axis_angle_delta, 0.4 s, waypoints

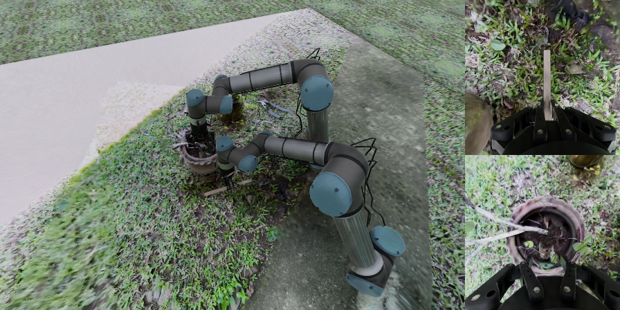R 628 -332 211, 0 1 -100, -100 8 0, 67. L 528 -146 75, -3 9 -100, -13 99 10, 18. Camera 645 492 1130, -13 -62 -78, -98 21 0

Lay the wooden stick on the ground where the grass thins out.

right position: 0.0 0.0 1.2; rotation: -0.28 -0.94 0.20 0.2; gripper: 6.8
left position: 0.0 0.0 -0.2; gripper: 0.0
